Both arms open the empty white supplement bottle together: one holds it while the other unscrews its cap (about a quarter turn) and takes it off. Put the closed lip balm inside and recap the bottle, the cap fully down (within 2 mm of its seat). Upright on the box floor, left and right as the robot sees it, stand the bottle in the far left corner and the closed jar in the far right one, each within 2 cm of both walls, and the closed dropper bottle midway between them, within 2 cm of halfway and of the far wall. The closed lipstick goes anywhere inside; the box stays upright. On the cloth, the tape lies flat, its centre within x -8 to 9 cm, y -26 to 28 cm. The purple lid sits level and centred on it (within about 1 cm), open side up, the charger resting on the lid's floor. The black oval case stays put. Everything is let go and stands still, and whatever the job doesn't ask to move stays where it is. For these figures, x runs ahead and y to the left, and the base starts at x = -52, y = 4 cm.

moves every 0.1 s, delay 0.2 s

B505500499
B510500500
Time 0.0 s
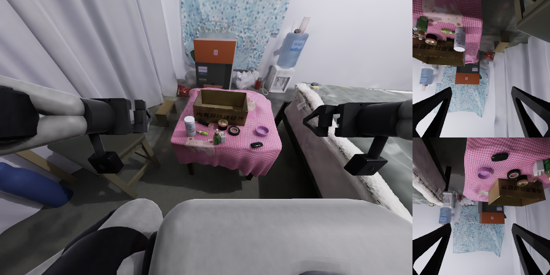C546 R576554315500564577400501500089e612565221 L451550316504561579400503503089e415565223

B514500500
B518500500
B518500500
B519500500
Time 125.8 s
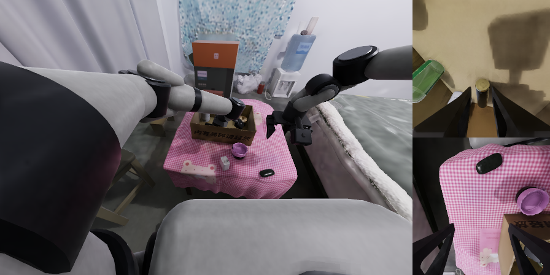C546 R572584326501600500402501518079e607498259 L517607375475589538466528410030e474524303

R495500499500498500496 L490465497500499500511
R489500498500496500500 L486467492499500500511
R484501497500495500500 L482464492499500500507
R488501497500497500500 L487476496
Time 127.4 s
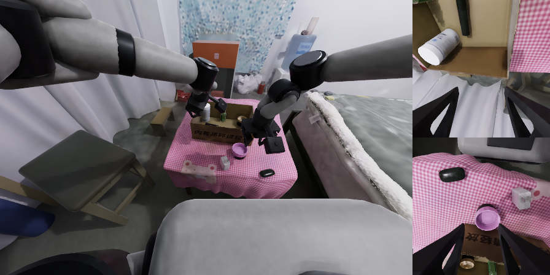C546 R543585320501600500401501488044e600497270 L490576362476590537466528410068e449500283

R476503494500494500500 L486491493
R473503494500493500500 L490494492
R469502493500492500500 L489493491
R476502494499494499500 L488493494
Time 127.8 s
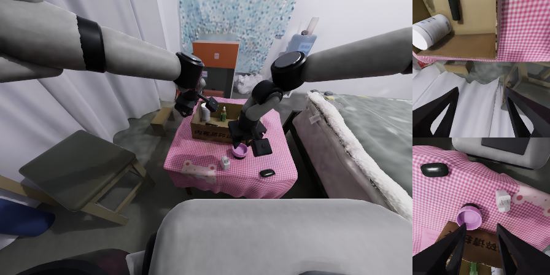C546 R532585318500600501402501478044e596498275 L482573359475589537466528410068e444497276

R484507497499496499500 L495496496
R488511497 L500498497
R492512499500499500500 L502499498
R494510500 L502499498
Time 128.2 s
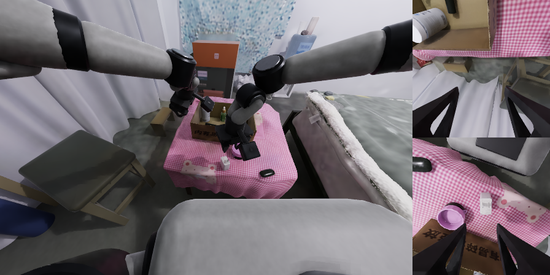C546 R524587315501600499404501471044e592499280 L479571358475589537467528410068e442496273

R494509499 L501499498
R497506499 L501499498
R499507499
R499508499
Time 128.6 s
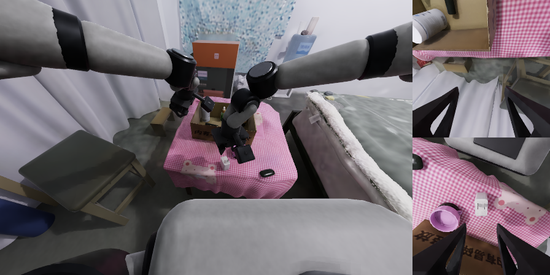C546 R522590315501600500405501470044e591501282 L479571357475589537467528410068e442496273

R499510499
R499509499
R499506499
R500503499
